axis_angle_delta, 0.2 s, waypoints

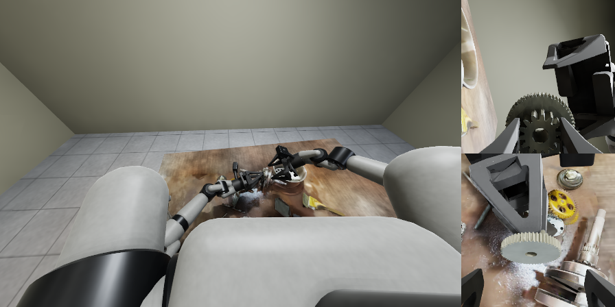R 427 -129 188, 1 76 -65, 100 -1 0, 69. L 424 -80 159, 31 -93 19, -18 14 97, 27. Base. Camera 62 60 679, 70 0 -72, -1 -100 0

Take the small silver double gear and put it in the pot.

right position: 0.0 1.6 -0.8; rotation: -0.78 -0.47 0.41 1.0; gripper: 7.0
left position: 0.0 0.0 0.0; rotation: 0.71 -0.22 -0.67 0.3; gripper: 1.0
base: 0.0 0.0 0.0
